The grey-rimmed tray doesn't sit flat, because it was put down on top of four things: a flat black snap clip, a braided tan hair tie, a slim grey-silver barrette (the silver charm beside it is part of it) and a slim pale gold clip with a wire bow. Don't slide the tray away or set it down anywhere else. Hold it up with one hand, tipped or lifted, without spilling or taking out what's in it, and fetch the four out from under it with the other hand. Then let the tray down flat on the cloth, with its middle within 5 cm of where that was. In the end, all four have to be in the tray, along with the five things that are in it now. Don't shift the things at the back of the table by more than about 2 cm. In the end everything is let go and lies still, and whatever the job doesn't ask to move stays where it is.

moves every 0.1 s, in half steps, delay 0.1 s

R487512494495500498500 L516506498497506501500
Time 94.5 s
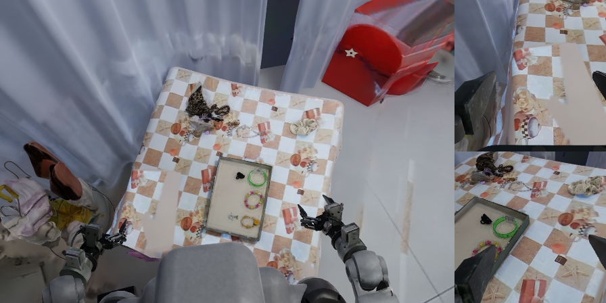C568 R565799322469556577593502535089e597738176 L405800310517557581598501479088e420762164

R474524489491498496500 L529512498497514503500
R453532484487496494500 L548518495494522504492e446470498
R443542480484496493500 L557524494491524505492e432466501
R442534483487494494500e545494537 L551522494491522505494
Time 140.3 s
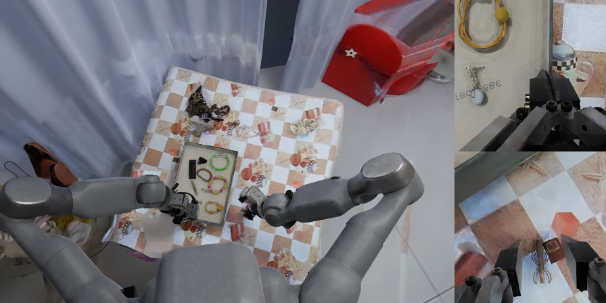C568 R513848328470592525564500576040e600714311 L467839313539592490479498402003e377709295

R500502496
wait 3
R499514497
R500528496
R502530496
R503526499
R502520501
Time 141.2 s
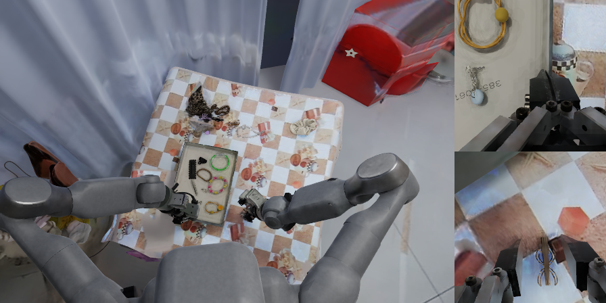C568 R512852327470592525564500577040e598717312 L467839313539592490479498402003e377709295

R502518501
R502510501500500500460
R502506501500500500460e504508495
R500500500
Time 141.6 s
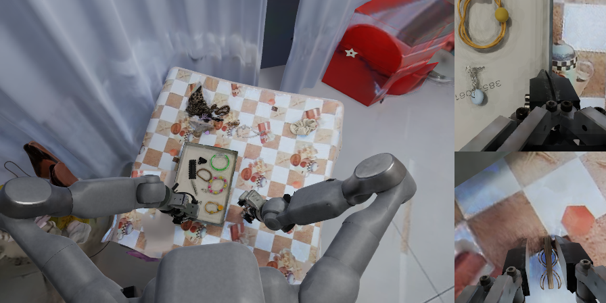C568 R512854326469592525564500577019e597718312 L467839313539592490479498402003e377709295

R500500500500500500519
R503500499500500500519
R502500501500500500515
R501500503500500500505
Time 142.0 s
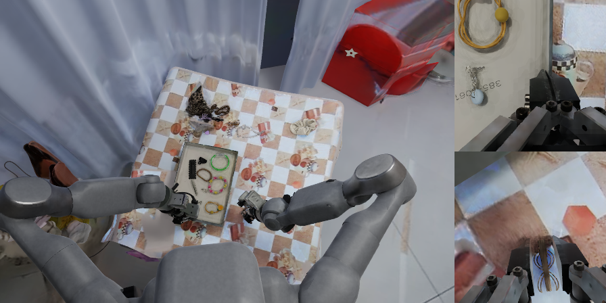C568 R512854326469592525564500577025e598719312 L467839313539592490479498402003e377709295

hold
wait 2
R504502502500502500492
R504502500499504497492
R503500499498502499475
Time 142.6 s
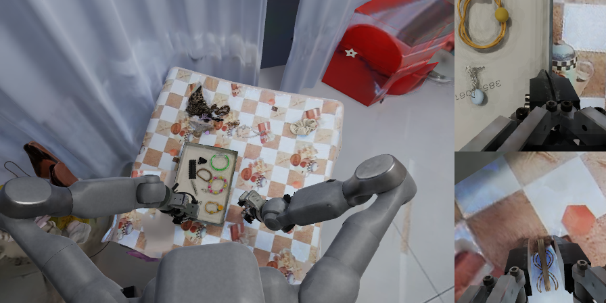C568 R512854326470592525564500577023e598719312 L467839313539592490479498402003e377709295

R497500497500500500479
R500500500500500500488
R498500499500500500489
R498498499500500500489
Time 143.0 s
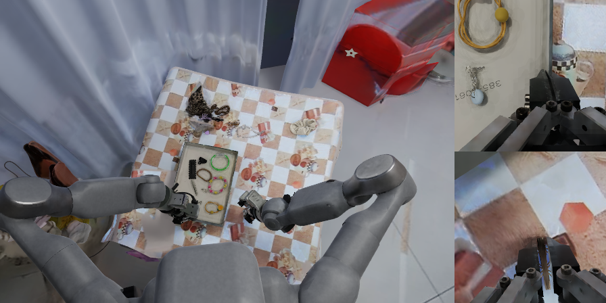C568 R513854326471592525565500576012e598718311 L467839313539592490479498402003e377709295

hold
R496480500
R497460503
R483430519502488501490
R471414531502474501490
R462406547504468502490e511440490
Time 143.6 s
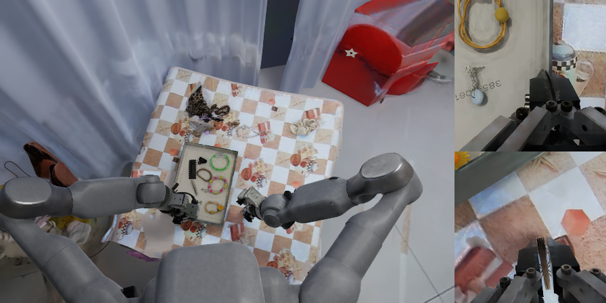C568 R511846326469593522560501580012e599713311 L467839313539592490479498402003e377709295

R462406553504468502490e503442493
R467426545504476502490
R478444541504482500490
R489472521502490501490
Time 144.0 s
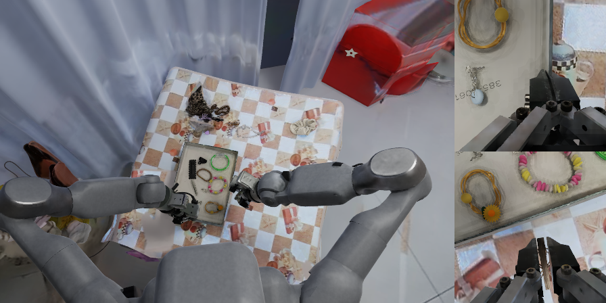C568 R504830333465592515542501591012e600703310 L467839313539592490479498402003e377709295

R495488515
R500498504e494490504
Re494490504
hold
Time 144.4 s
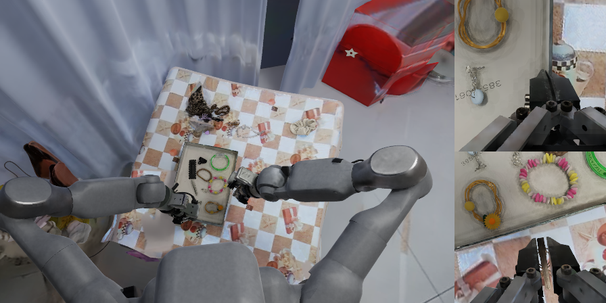C568 R503828335464592515539500592012e599700310 L467839313539592490479498402003e377709295

hold
hold
R485500515500494500490
R472500529500488500490
R457498549503484499490
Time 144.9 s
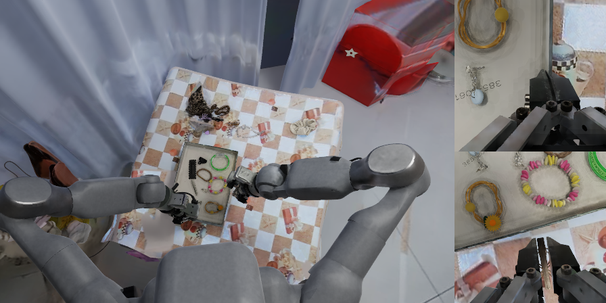C568 R501828336463592513537501593012e596699312 L467839313539592490479498402003e377709295

R450500555503482499490
R448500554503482499490e431486538
R450502555502482501490e430486535
R451500557503480499490
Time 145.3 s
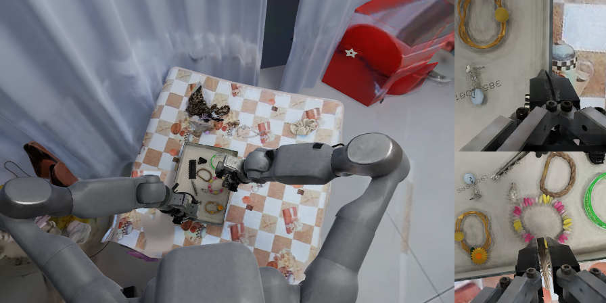C568 R491828345462592509524501597012e585698318 L467839313539592490479498402003e377709295

R451500562503482499490
R465500539502490501490
R466500538502488501490
R456502542500482500490
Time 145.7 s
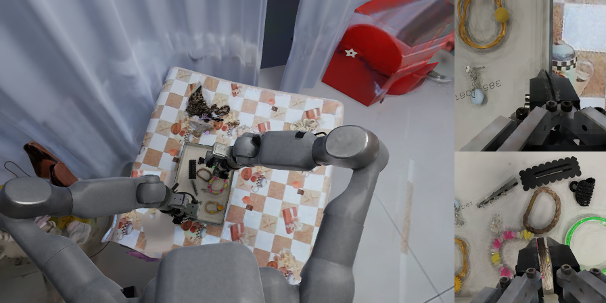C568 R483828354461592505513500599012e574697323 L467839313539592490479498402003e377709295

R445500557503482499490
R465500539503490499490
R464500539500488500490
R455502544500482500490
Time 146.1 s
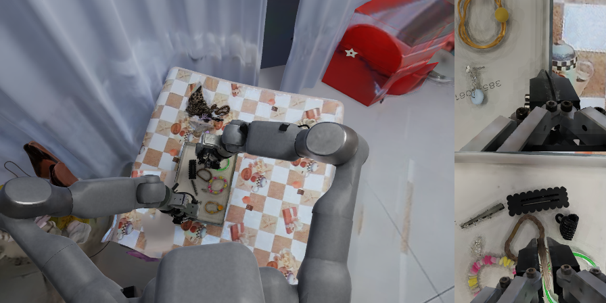C568 R475828362461592501502500600012e563699327 L467839313539592490479498402003e377709295

R444502558502482501490e442540514
R466502538502490501490e473536508
R464506537501490503490
R460510537500482500490
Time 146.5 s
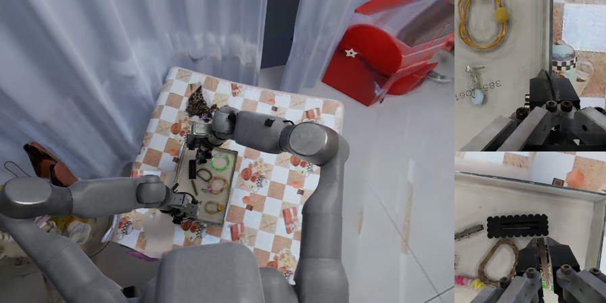C568 R467828370461592497491500600012e554704329 L467839313539592490479498402003e377709295

R456510542502484501490
R475508528501492498490e475542502
R492522514501496498490e496546500
R487526505
